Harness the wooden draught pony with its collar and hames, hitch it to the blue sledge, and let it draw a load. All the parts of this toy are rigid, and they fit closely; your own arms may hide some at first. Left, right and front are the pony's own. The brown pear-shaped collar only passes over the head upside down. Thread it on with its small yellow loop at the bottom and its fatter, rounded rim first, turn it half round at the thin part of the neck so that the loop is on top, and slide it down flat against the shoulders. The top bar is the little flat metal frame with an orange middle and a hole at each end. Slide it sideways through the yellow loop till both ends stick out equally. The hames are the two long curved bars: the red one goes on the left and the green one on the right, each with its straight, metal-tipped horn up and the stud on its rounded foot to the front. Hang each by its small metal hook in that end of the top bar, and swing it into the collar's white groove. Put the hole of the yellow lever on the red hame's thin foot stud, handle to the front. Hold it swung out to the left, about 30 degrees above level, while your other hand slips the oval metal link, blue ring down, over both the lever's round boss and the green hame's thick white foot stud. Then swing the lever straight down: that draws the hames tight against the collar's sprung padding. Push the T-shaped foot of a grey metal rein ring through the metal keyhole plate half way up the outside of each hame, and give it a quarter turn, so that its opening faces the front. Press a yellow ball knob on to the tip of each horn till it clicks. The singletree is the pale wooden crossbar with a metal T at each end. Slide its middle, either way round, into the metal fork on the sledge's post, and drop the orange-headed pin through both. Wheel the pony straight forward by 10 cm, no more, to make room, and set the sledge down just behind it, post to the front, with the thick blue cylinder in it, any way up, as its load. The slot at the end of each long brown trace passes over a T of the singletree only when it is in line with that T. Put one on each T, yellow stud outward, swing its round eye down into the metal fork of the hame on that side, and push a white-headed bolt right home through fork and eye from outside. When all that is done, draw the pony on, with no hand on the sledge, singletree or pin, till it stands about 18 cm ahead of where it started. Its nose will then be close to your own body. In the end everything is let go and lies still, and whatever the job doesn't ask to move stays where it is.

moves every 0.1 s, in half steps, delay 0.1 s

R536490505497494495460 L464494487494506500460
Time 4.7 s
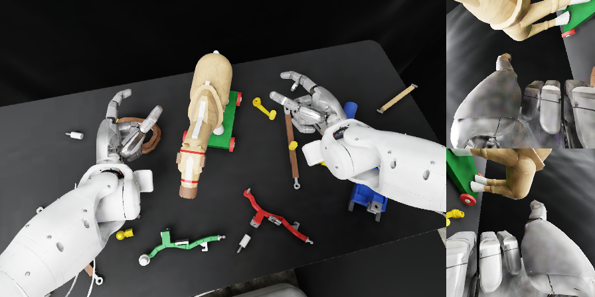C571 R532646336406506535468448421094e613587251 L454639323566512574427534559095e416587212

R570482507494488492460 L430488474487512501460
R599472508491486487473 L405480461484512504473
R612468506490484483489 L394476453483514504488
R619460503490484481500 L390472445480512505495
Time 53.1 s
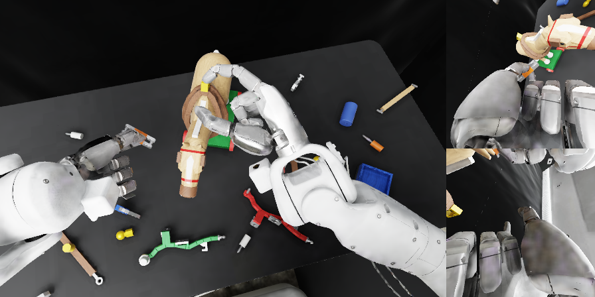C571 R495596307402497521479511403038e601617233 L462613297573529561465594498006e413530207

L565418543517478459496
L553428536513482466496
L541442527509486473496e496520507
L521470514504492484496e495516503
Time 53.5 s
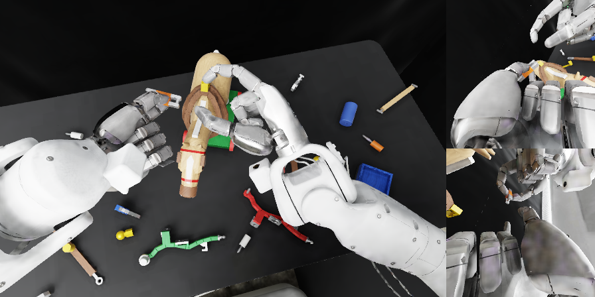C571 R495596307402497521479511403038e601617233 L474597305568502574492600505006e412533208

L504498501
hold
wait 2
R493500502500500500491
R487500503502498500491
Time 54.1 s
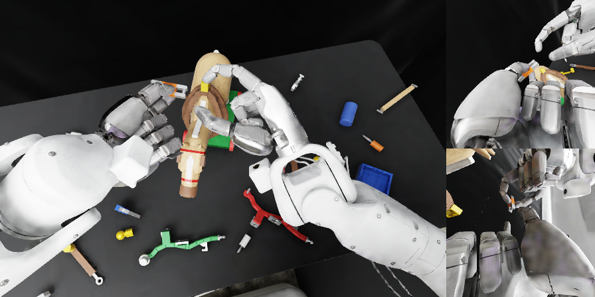C571 R494596307402497521479511403037e601617233 L476595306566499575496600505006e412535208

R487498503
R487498503
R489498503502500499500
R489498501
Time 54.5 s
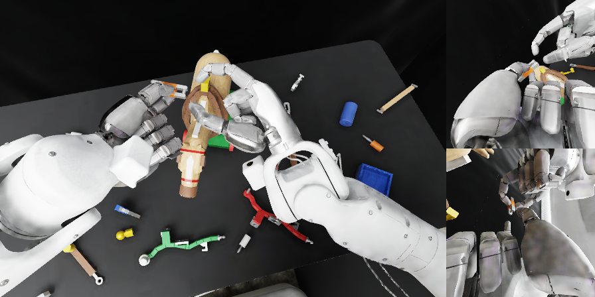C571 R492595308402497520479512403031e599617235 L476595306566499575496600505006e412535208

R493500502
R493500502
R494500500
R494500500
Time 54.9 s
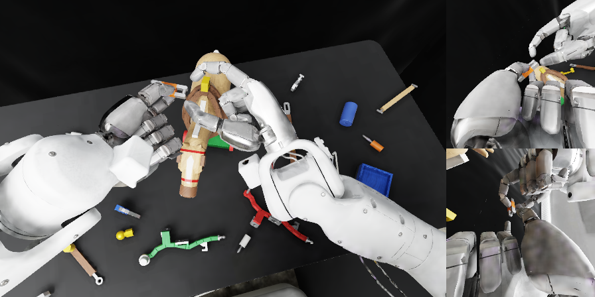C571 R490595308402497520479513403031e597617235 L476595306566499575496600505006e412535208

R493500502
R493500502
R494502500
R492500500
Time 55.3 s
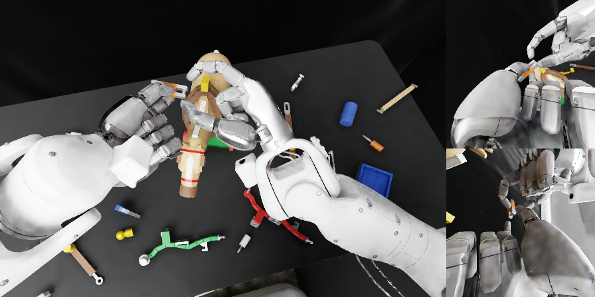C571 R489595308402497520479513403031e596617236 L476595306566499575496600505006e412535208

R494500500
R496500501
R495500503
R493500502
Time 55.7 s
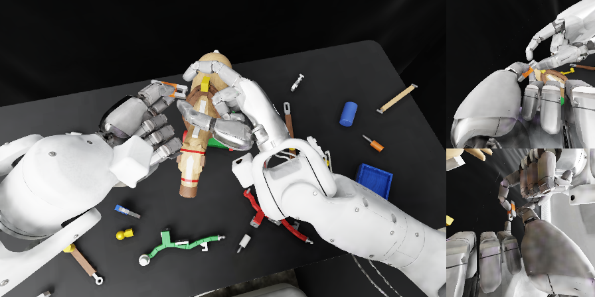C571 R487595309402497520479513403031e595618236 L476595306566499575496600505006e412535208

R494500500
R494500500
R498500501502500500469
R500500500502500500469
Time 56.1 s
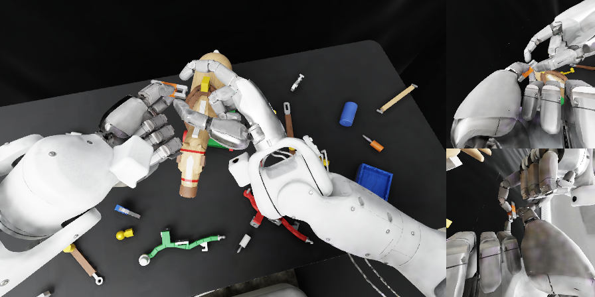C571 R486595309402497520480513403023e593618237 L476595306566499575496600505006e412535208

R500500500500500500487
R500500500500500500487
R500500500500500500487
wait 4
L500500500500500500517
L500500500500500500517
L500500500500500500512
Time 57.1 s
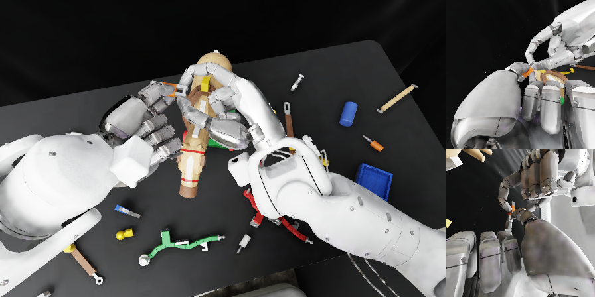C571 R486595309402497520480514403015e593618237 L476595306566499575496600505012e412535208

hold
hold
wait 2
L495500486
L491500471
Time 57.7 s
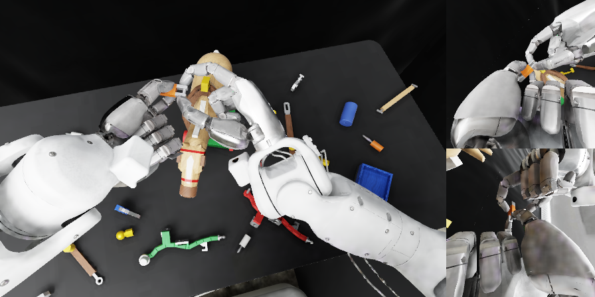C571 R486595309402497520480514403015e593618237 L476595305566499575496600505018e411535207

L484500459
L480500450
L487498470
L497496495
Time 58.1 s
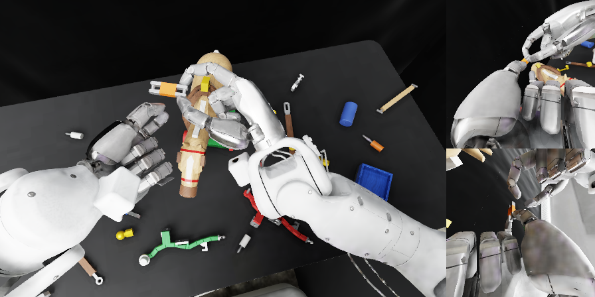C571 R486595309402497520480514403015e593618237 L473596297566499575496600505018e408536200

hold
hold
R526510521487502501490
R552518540474502504490
R572528549466504506490
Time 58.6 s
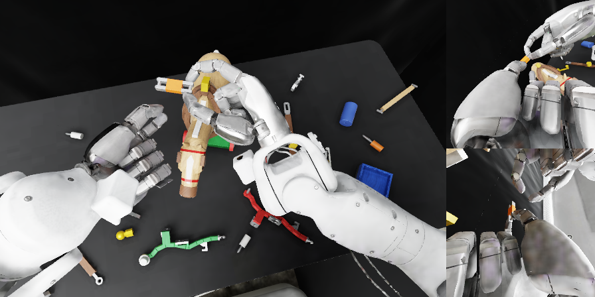C571 R490597312402497521479507403015e595617236 L473595296566499575496600505018e407536199

R583536554461506507490
R582548552457504506490
R577556546453502507490e543482492
R546562524457498506490e529484499
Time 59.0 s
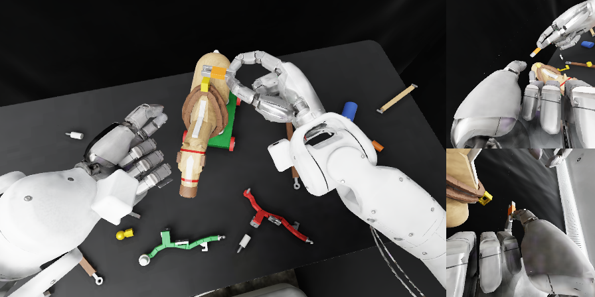C571 R507606322403499525476475406015e603616233 L473595296566499575496600505018e407536199

R516564508464494503490
R496552499472494503490
R489536495478494505490
R491518496489496503490
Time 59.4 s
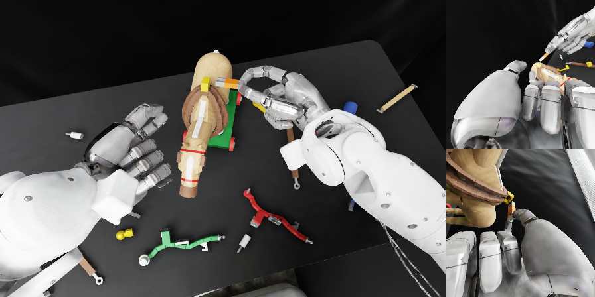C571 R510619324402502521481451415015e606614233 L473595296566499575496600505018e407536199

R498504500e505494505
R500500500e507492506
hold
hold
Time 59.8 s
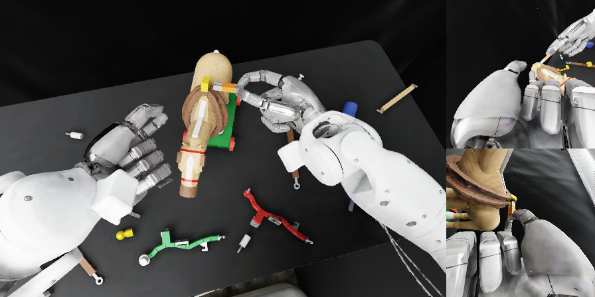C571 R509621323402502520482449416015e605614234 L473595296566499575496600505018e407536199

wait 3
R496500499
R494500500
R493500502499500498490
R495500503
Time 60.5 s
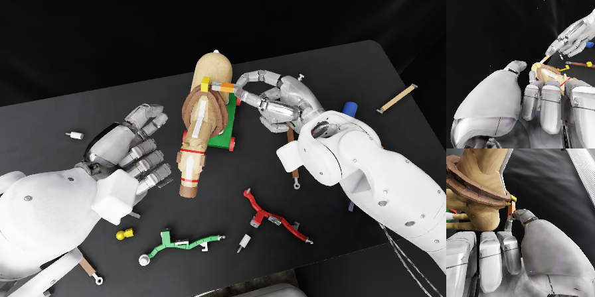C571 R508621323402502520482449416015e605614234 L473595296566499575496600505018e407536199

R495500503
R494502500e505488514
Re507486512
R501496502
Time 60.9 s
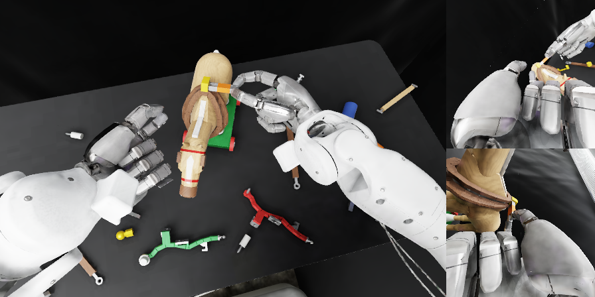C571 R507621323402503520482448416015e605613236 L473595296566499575496600505019e407536199

hold
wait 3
R495500503
R489500503
R485500500
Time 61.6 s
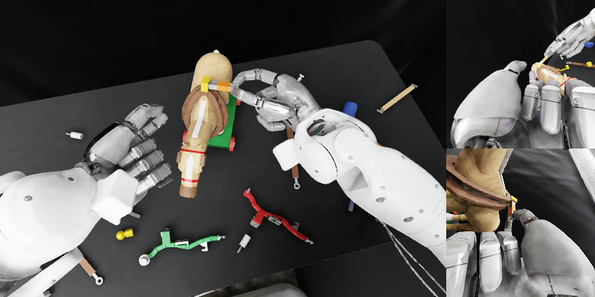C571 R506621324402503520482448416015e605612237 L473595296566499575496600505019e407536199

R485500500
R491500502e501490513
R491500502e502486515
R491498502
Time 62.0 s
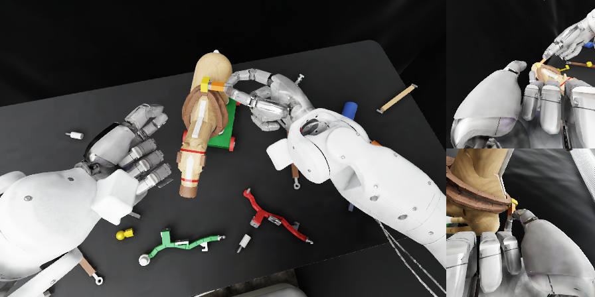C571 R504621324402503520481448416015e604612239 L473595296566499575496600505019e407536199

R491498502
R491500502
R492500500
R494500500
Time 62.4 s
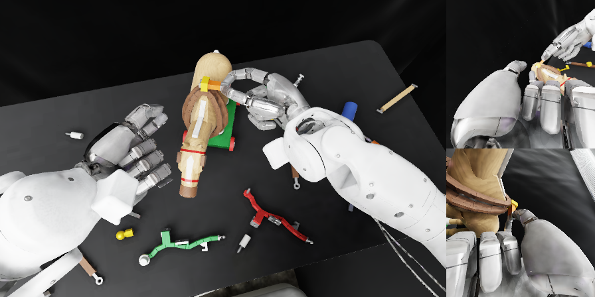C571 R502621324402503520482448416015e603611240 L473595296566499575496600505019e407536199

R494500500
R494500500e501488513
R493500502e503486513
R493498502
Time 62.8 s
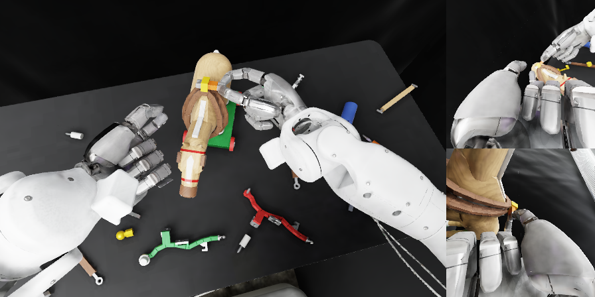C571 R501621324402503520481448416015e602610241 L473595296566499575496600505019e407536199

R492498500
R496500501
R496500501
R494500500
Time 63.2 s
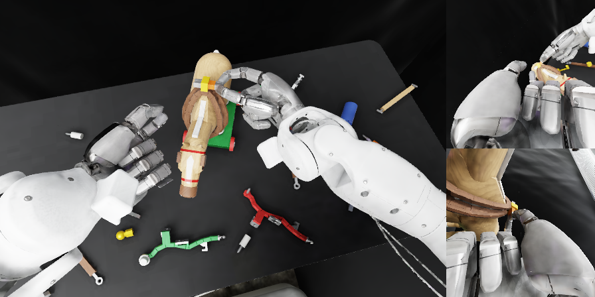C571 R499621325402503520481448416015e601610242 L473595296566499575496600505019e407536199

R492500500
R492500500e499490510
R496500501e501488511
hold
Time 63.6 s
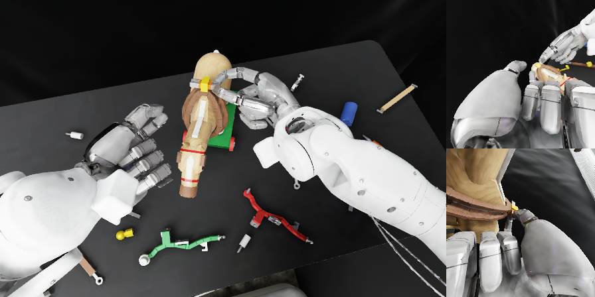C571 R498621325402503520481448416015e601609244 L473595296566499575496600505019e407536199

hold
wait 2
R500500500498500500516
R500500500498500500516
R500500500500500500514
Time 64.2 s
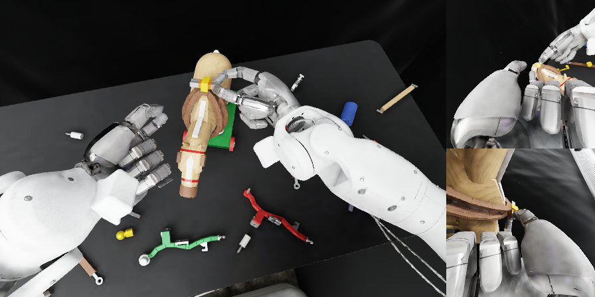C571 R498621325402503520481448417020e601608244 L473595296566499575496600505019e407536199

hold
hold
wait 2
R515500498
R528498495
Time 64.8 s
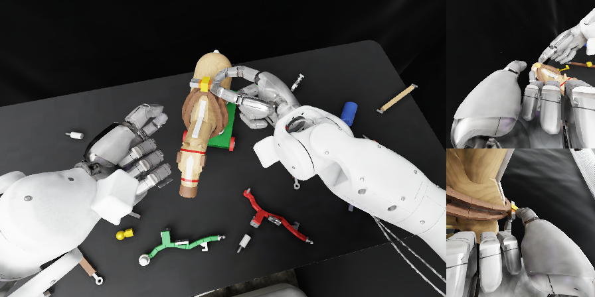C571 R498621325402503520481448417027e602608244 L473595296566499575496600505019e407536199

R545498493
R556498491
R534500496
R509500498
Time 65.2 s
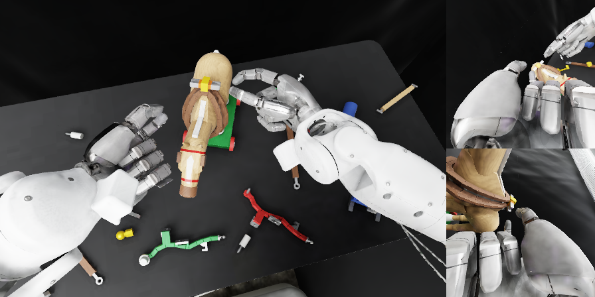C571 R507620323402503520481448417027e609607240 L473595296566499575496600505019e407536199

hold
hold
hold
R510534484496494483493
R519566468494490466493
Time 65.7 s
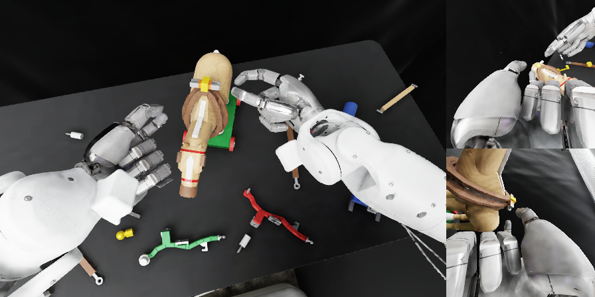C571 R508622322402506519481448417026e610606240 L473595296566499575496600505019e407536199

R531580452492490459500
R537588441490488456500
R543588437488488458500e538454503
R546582433487490462500e533452506
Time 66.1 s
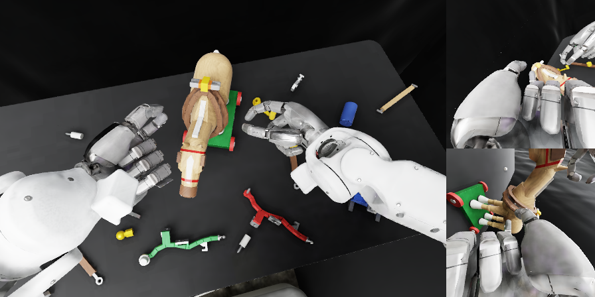C571 R515639311407537509472449418022e617600239 L473595296566499575496600505019e407536199

R550574432488490464500
R553572429488490466500
R558568426486490464500
R560562424486488464500e505396555
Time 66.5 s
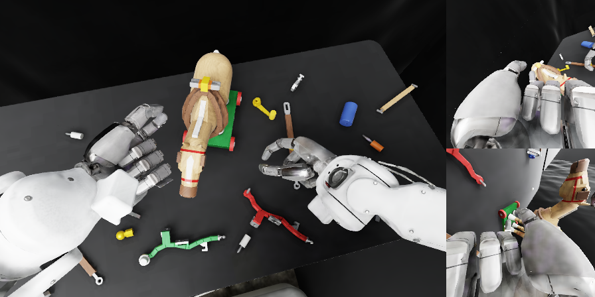C571 R526655294421561496465449421022e622590240 L473595296566499575496600505019e407536199

R569548431489488460500e486380564
R574544426488486456500e464380567
R584538422487484451500e439372571
R587528425490482450500e414380569
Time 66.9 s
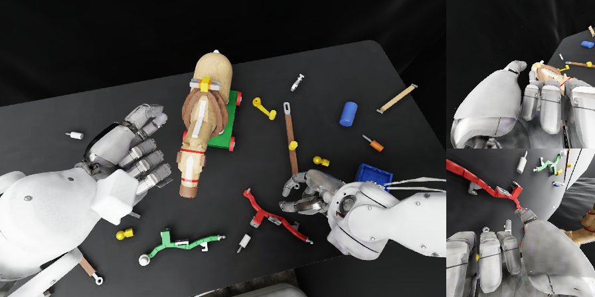C571 R540666277442579481458452423022e618570252 L473595296566499575496600505019e407536199

R569514441495480455500
R547506454497480464500
R523504473497490481500
R503498497
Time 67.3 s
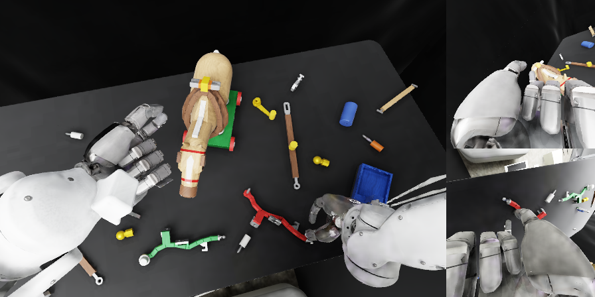C571 R553669265470591471455460420022e602552263 L473595296566499575496600505019e407536199

hold
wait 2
R494512492
R488524483
R488524481
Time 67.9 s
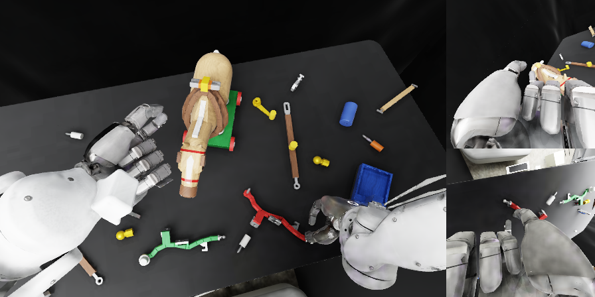C571 R552670263471591471455461420022e598553264 L473595296566499575496600505019e407536199

R489520485e455506515
R492516490500498500494e449498516
R491512494502498500494
R493510494
